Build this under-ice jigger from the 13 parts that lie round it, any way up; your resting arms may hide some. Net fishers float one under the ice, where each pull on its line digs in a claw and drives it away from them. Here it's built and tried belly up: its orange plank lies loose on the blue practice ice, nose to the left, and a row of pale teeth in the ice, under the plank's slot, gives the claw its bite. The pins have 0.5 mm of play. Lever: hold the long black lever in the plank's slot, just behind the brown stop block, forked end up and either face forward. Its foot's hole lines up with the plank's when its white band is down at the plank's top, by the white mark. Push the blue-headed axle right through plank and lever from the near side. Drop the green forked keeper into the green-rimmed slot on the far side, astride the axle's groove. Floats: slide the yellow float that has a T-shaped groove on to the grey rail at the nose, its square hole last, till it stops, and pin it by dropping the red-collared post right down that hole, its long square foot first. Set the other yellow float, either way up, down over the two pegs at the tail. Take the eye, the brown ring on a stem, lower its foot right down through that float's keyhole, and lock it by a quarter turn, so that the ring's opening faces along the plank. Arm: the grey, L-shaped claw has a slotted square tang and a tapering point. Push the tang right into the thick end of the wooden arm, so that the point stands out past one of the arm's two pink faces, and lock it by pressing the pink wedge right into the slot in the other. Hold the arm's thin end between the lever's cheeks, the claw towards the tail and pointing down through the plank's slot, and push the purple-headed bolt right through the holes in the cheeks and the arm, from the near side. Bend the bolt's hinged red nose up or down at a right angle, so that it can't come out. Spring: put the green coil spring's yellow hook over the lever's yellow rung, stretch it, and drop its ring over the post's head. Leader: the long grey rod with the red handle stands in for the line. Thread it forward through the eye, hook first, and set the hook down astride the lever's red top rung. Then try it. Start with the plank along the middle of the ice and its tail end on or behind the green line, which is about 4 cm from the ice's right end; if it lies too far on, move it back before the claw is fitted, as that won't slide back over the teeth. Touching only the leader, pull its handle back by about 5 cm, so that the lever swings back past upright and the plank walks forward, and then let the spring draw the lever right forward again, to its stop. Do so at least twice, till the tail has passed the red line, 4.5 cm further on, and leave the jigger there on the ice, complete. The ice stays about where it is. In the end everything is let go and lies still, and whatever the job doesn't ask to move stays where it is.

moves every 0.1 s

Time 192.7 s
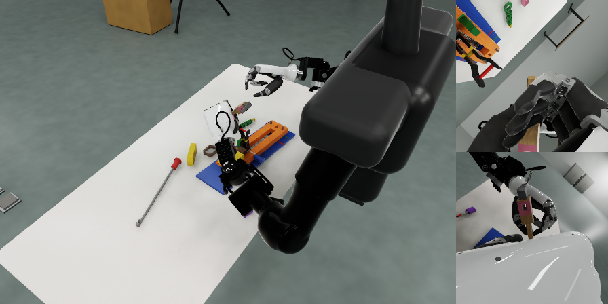C541 R515646492439530427428440535027e631639522 L501658483547526584451428549009e527655367

L498498499489506514497
L498498499490506513497
L498497499490506513497e473482495
L498498500490506513497e471480496
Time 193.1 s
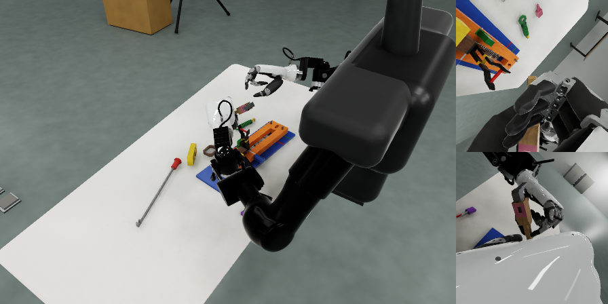C541 R515646492439530427428440535027e631639522 L501659483548547575469430564009e518650365

L495495499490505514497
L496497500490505514497
L498497500490506514497
L498497500490506513497e475476503
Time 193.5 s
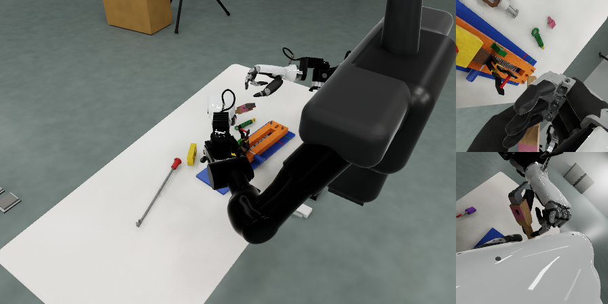C541 R515646492439530427428440535027e631639522 L501659483543566562487437576009e510644366

L498495500495504508497e482482501
L494493500499501504497
L498498500
hold
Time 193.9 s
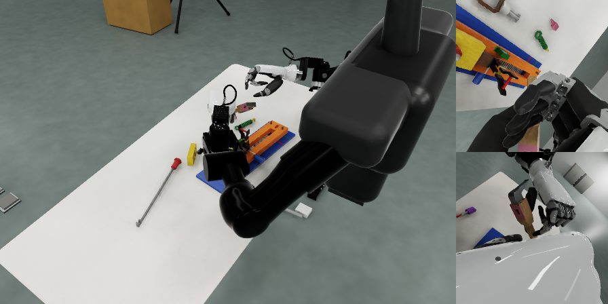C541 R515646492439530427428440535027e631639522 L501658483541570559492438578009e506640366

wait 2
Re500499501
R499499501499500499500e499499501
R499497502497500499500e499499501
R498495503495501500500e499498502
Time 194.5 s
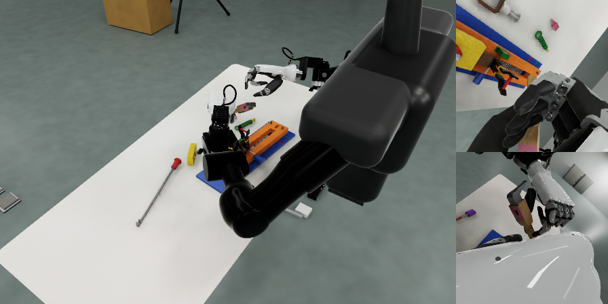C541 R515645493439528426427442537027e631639522 L500658483541570559492438578009e506640366

R497495503493501499500e498498502
R497495504492502498500e498498503
R497495505490502498500e498497503
R496493505489502499500e497497503
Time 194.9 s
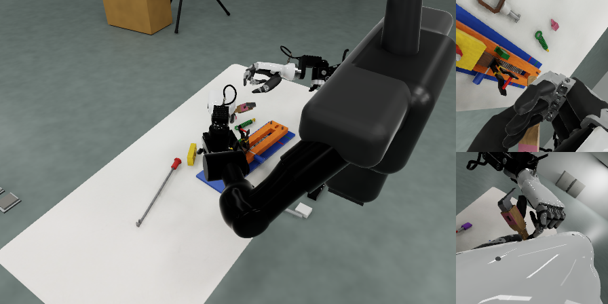C541 R513643494438519424427449547027e630638523 L500658483541570559492438578009e506640366

R495494507488503498500e497497504
R495495508487503497500e497496504
R495495508485503496500e497496504
R495495509484503496500e497496504
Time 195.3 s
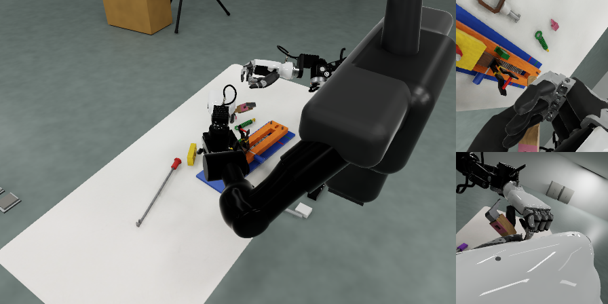C541 R511640497435505424428465559027e629637524 L500658483541570559492438578009e506640366

R495496509484503495500e497495505
R494498509483504495500e496495505
R494499509482504494500e496495505
R495501509481503493500e496495505
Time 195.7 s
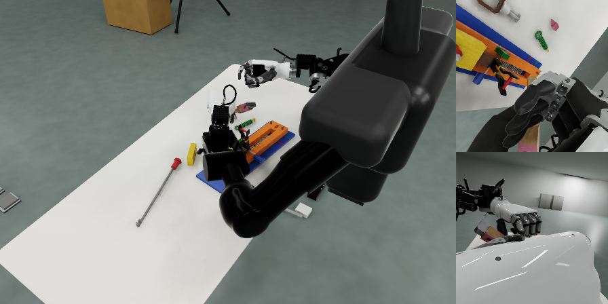C541 R509640501431491428429489570027e627635526 L500658483541570559492438578009e506640366

R495501509480503493500e496494505
R495504508480504492500e496494505
R496506508480504491500e496494505
R497507506479503491500e496493505
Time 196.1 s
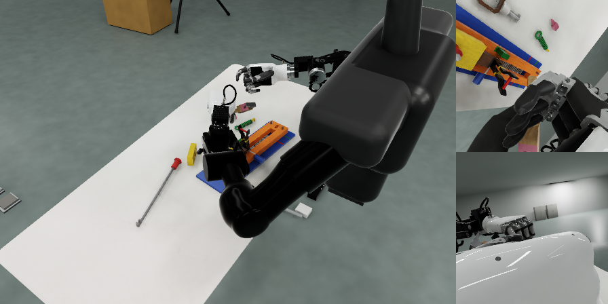C541 R507641504425478437433520572027e626633528 L500658483541570559492438578009e506640366

R497509505479503490500e495493506
R497511504479503489500e495493505
R498511502479503489500e495493505
R499512500479503489500e496493505
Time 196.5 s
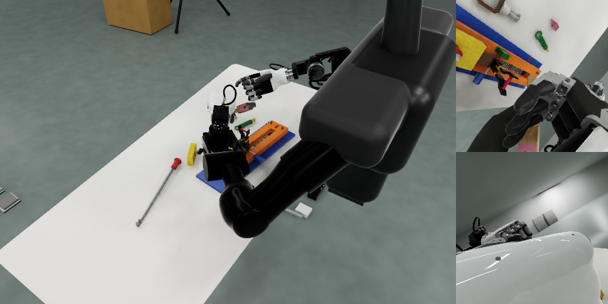C541 R506646505419472449442553562027e624630530 L500658483541570559492438578009e506640366

R501512498478502488500e496493505
R502512496478502488500e496493505
R502511495479502488500e496493505
R503511492479501487500e496493505
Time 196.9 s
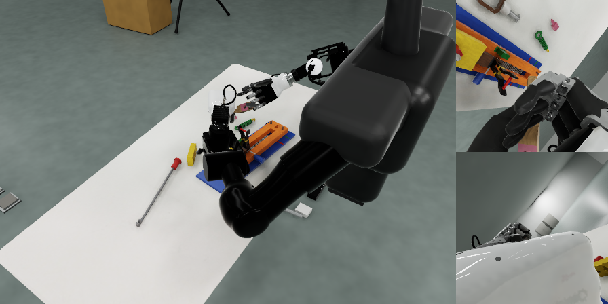C541 R507652503412473461457580541027e622628532 L500658483541570559492438578009e506640366

R504509491479501488500e496492505
R505508490479501488500e497492504
R506508489479501488500e497493504
R506505488480501488500e497493504
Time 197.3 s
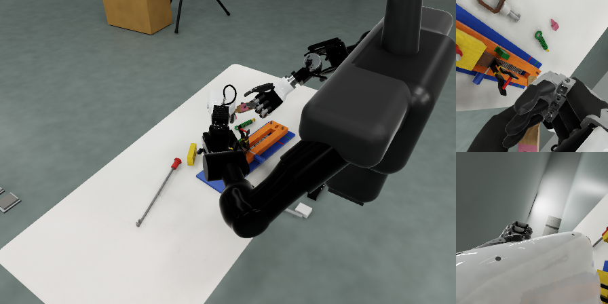C541 R509655498407478470473596512027e621625533 L500658483541570559492438578009e506640366

R507504487480500488500e497493504
R507501486480500489500e497493504
R507500487482500489500e497493504
R507499488483500490500e497493503
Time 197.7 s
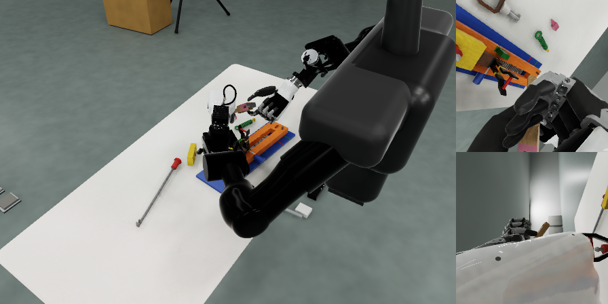C541 R512656492404486475490598483027e620622535 L500658483541570559492438578009e506640366

R506497487482500491500e497493503
R506496488483500491500e497494503
R505494489485501491500e498494502
R505494490486501492500e498494502
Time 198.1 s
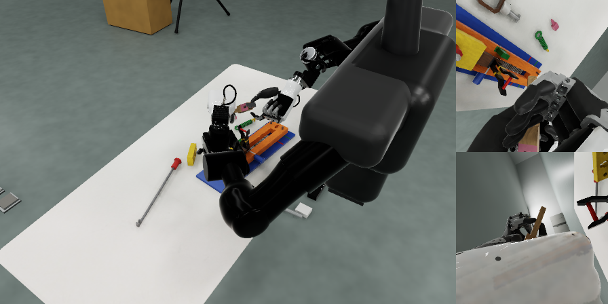C541 R515655486403493479503591459027e619620536 L500658483541570559492438578009e506640366

R505492490486500493500e498495502
R504492492487500494500e498495502
R503493493489500495500e498496502
R502493495490500495500e498496501
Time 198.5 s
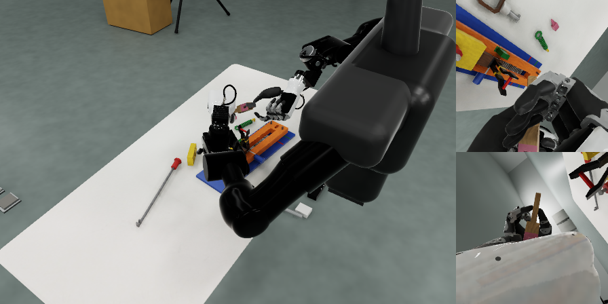C541 R517652482402498479511581443027e618618536 L500658483541570559492438578009e506640366

R502493496491500495500e499496501
R501495497493500496500e499497501
R501496498495500497500e499498501
R501497499496501498500e500498501
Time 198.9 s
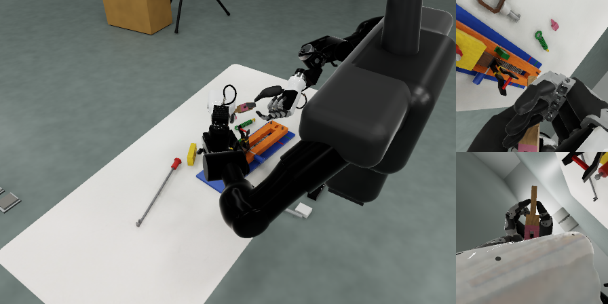C541 R517650480402501479515574435027e618618537 L500658483541570559492438578009e506640366

Re500498501
Re500499500
R499499501
hold
R499499501
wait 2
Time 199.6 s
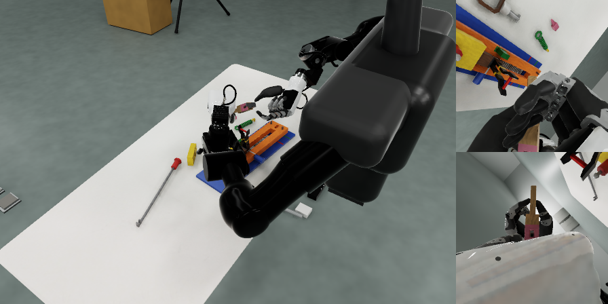C541 R517650480402502479515573434027e617617537 L500658483541570559492438578009e506640366

R491499498501501499514
R485500496502502498514
R488499495502501499508
R491500496e487492502
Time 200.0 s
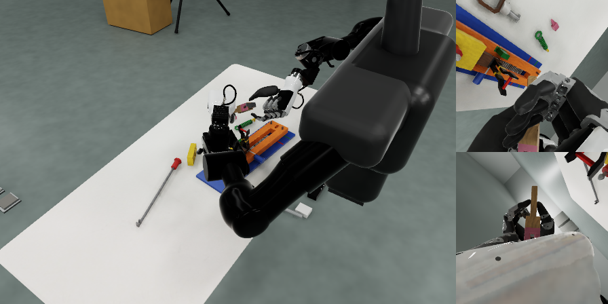C541 R513650479402504481515574435037e614618536 L500658483541570559492438578009e506640366

R490501497e486489502
R490501498
R494500499
R495501499
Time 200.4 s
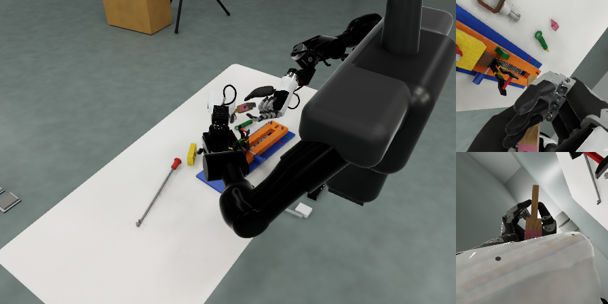C541 R510649479402503481515575435037e609615537 L500658483541570559492438578009e506640366

R494502498
R494502497e490492501
R494503498e489490501
R495501500
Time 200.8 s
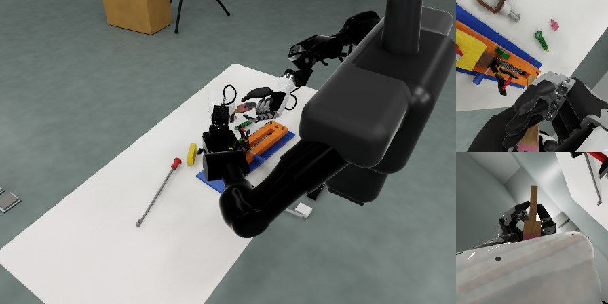C541 R508650478402504481515575435037e606613537 L500658483541570559492438578009e506640366

R498501500
hold
hold
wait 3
R500500500500500500460
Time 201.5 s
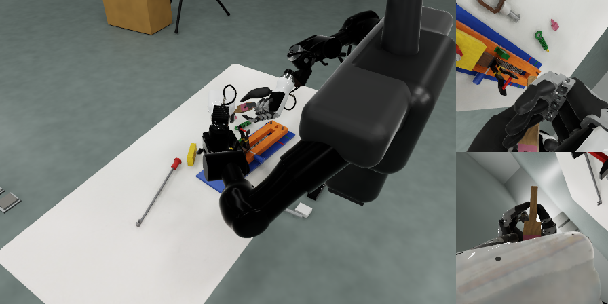C541 R507650478402504481515575435029e606613537 L500658483541570559492438578009e506640366

R500500500500500500460
R500500500500500500485
R500500500500500500485
R500500500500500500485
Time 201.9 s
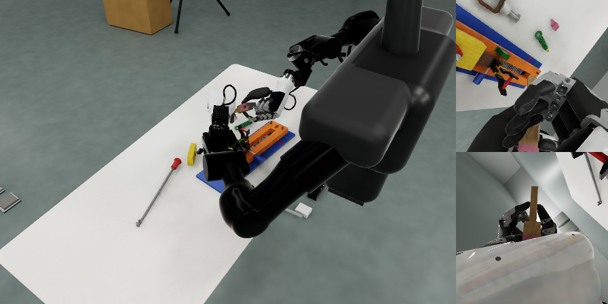C541 R507650478402504481515575435021e606613537 L500658483541570559492438578009e506640366

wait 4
L500500500500500500519
L500500500500500500519
L500500500500500500510
hold
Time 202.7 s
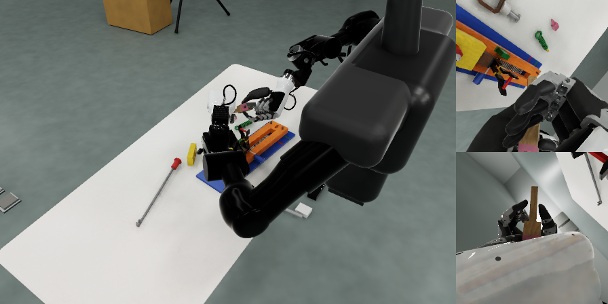C541 R507650478402504481515575435021e606613537 L500658483541570559492438578016e505639366

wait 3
L495499499
L491498498
L489498497
L490498497
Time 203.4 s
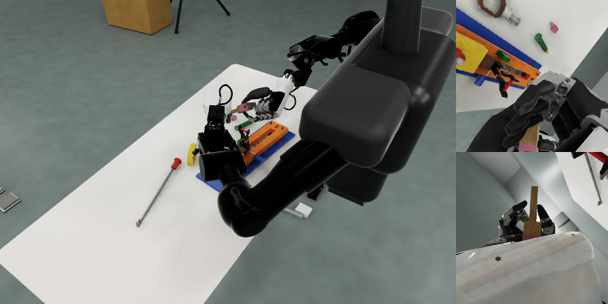C541 R507650478402504481515575435021e606613537 L497657482541570559492438578016e505638366

L490499498e492489497
L492499498e492489497
L490498498
L493499498
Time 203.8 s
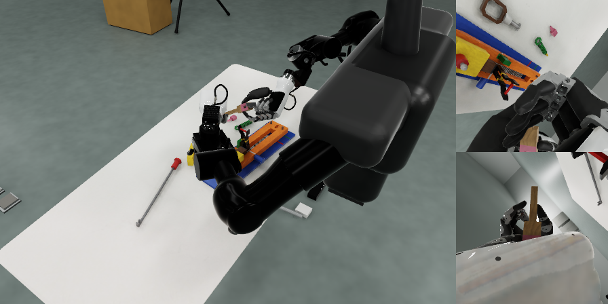C541 R507650478402504481515575435021e606613537 L494657481541570559492438578016e503636365

L494499498
L494499498
L495499499
L496499499
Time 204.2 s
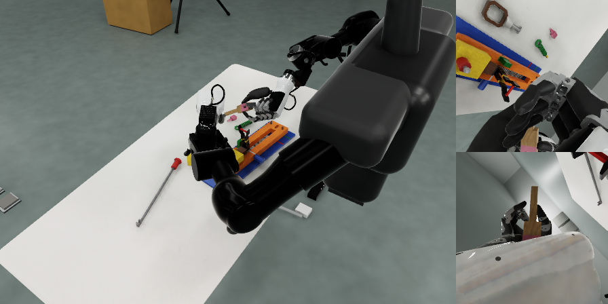C541 R507650478402504481515575435021e606613537 L492657481541570559492438578016e502635365

L496499499
L495499499e496494498
L495499499e496493498
L494499498
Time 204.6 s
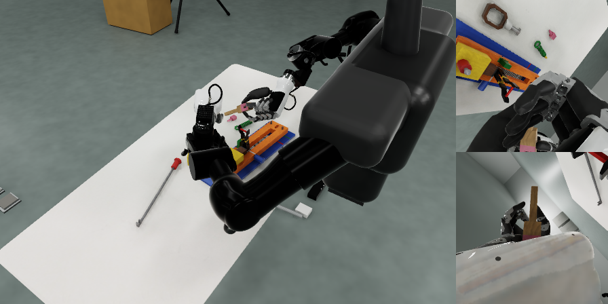C541 R507650478402504481515575435021e606613537 L491656480541569559492438578016e501633365

L496500498
L496501498
L496500499
L496499499
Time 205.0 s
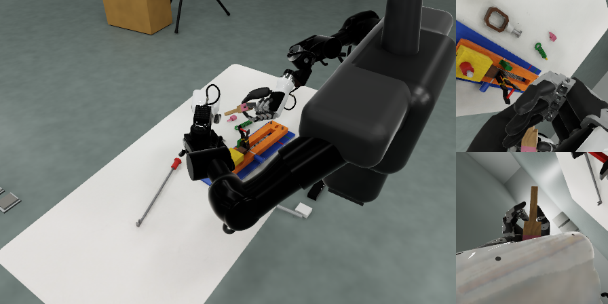C541 R507650478402504481515575435021e606613537 L489656480541570559492438578016e501633365

L496499499
L497500499
hold
hold
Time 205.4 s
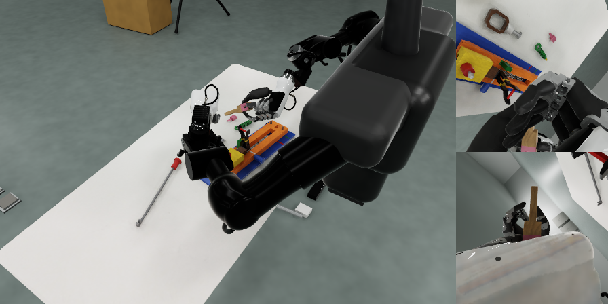C541 R507650478402504481515575435021e606613537 L489656479541570559492438578016e500632365

hold
L500492500500500500530
L500485500500500500530
L500489500500500500515
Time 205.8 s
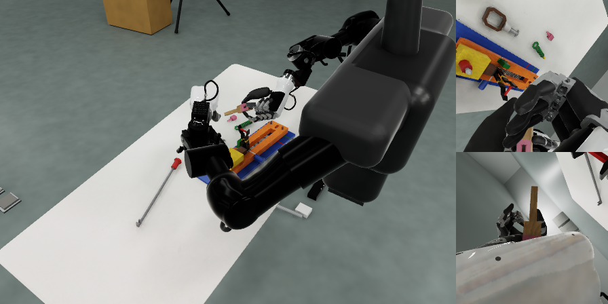C541 R507650478402504481515575435021e606613537 L488653479541569559492438578041e500631365

L500497500500500500505
hold
hold
L501505496496501501500e498495497
L503518483486503504500e492481493
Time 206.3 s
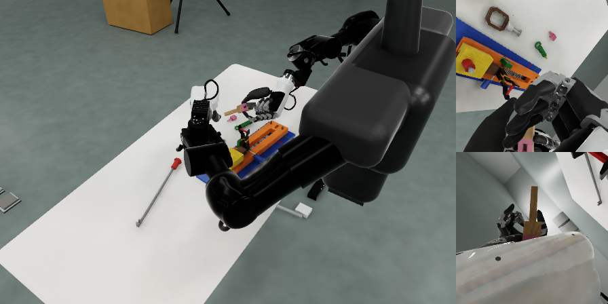C541 R507650478402504481515575435021e606613537 L489655478541573554493443582043e499629364

L501530465475503506500e487466486
L492532449470501508500e488458483
L486525445472499508500e492460483
L486513460481498506500e496472488
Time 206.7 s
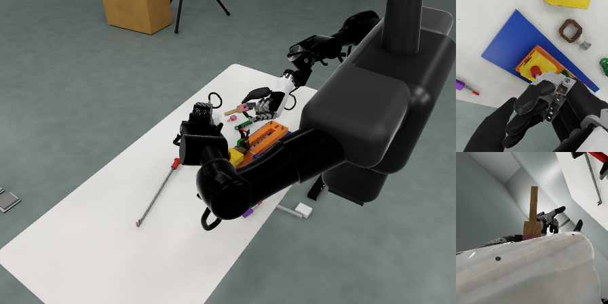C541 R507650478402504481515575435021e606613537 L488668459536591521498478598043e495616358

L491502483493499503500e498487495
L497499496
hold
hold
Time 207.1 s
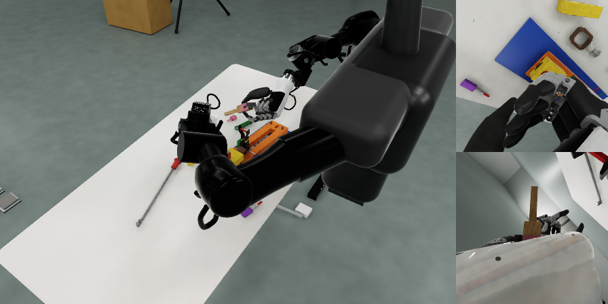C541 R507650478402504481515575435021e606613537 L487668456534592518498481598043e495613357

hold
L502502500e499499501
L505504501499502501500e498498503
L508506503498504503500e497497505
L513510505498505504500e496496508
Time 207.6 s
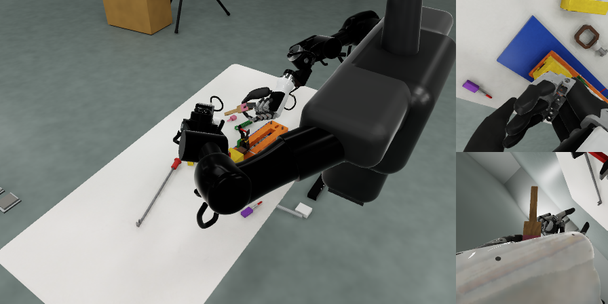C541 R507650478402504481515575435021e606613537 L489671456533593515501484599043e494612358

L518512506499507505500e495495509
L521513505498509505500e495493511
L524515504498510506500e494491513
L525516502498511507500e494489515
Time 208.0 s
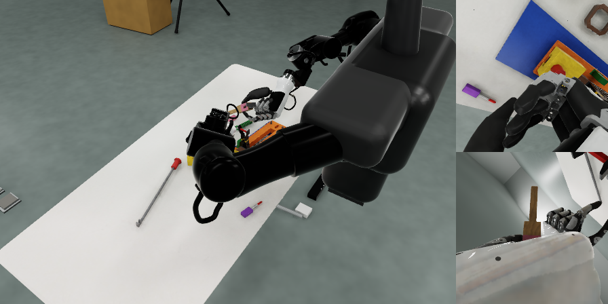C541 R507650478402504481515575435021e606613537 L498679456527596507514489598043e492609362

L526516499498511507500e494487515
L526516495498511506500e494485516
L526516491497512506500e495484517
L522516487497512506500e496483517
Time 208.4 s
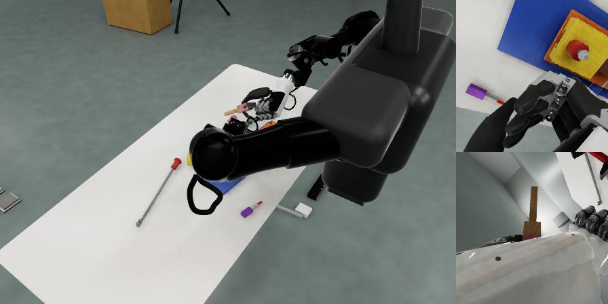C541 R507650478402504481515575435021e606613537 L509688451520598497530497595043e490603368

L520515483497511506500e497482517
L517513479496510506500e498481516
L514510477496509504500e499481515
L510509475496507504500e500480515
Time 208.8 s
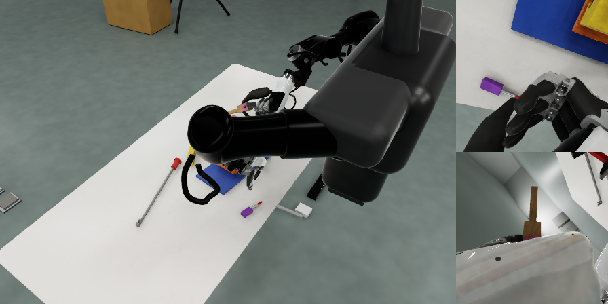C541 R507650478402504481515575435021e606613537 L515696439513598487541506591043e489596374

L506507473496506504500e501481514
L504504474497506503500e501482512
L501502475497504503500e502483511
L499501477497503503500e502485510
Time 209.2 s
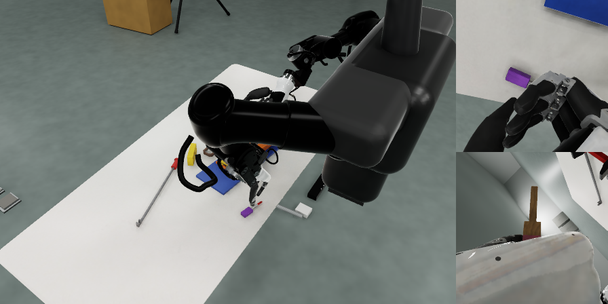C541 R507650478402504481515575435021e606613537 L516698426508598480546514588043e490589379

L498500480497503503500e502487509
L498499484497502502500e502489507
L499498489e502492505
L499498495e501495503
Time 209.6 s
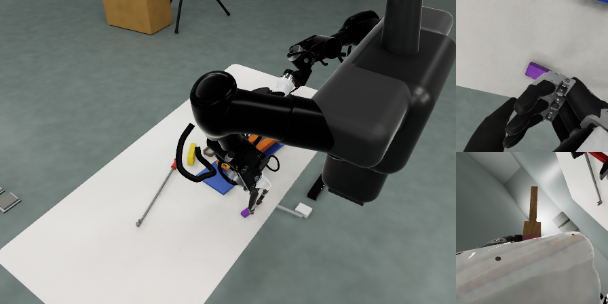C541 R507650478402504481515575435021e606613537 L515698419506597477547518587043e490585381

Le501498502
hold
hold
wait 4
L500506500
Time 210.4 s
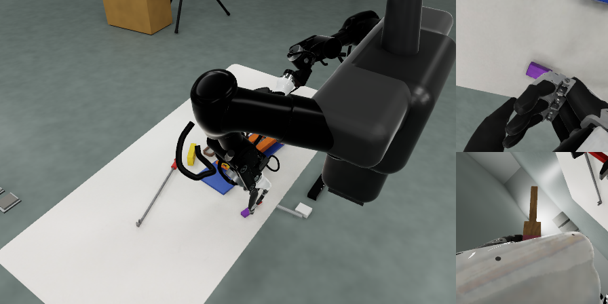C541 R507650478402504481515575435021e606613537 L515698419505597477547518586043e490585381

L501512501
L502510500
L502509500
L500511501e499508512
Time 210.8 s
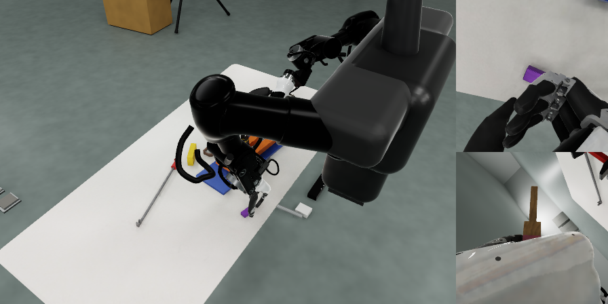C541 R507650478402504481515575435021e606613537 L515702420505597477547518586043e490588383

L501511500e500508513
L502510500
L498506504
L495503509
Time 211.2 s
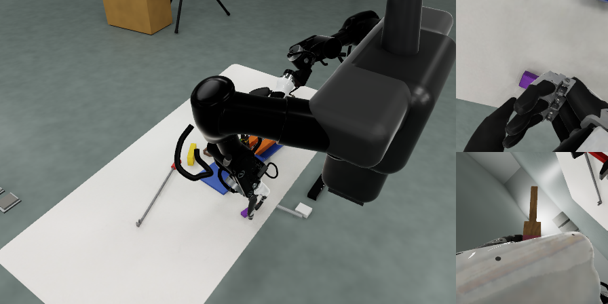C541 R507650478402504481515575435021e606613537 L515705421505597477547518586043e490590387

L492500512
L490500511
L488500510
L487500508
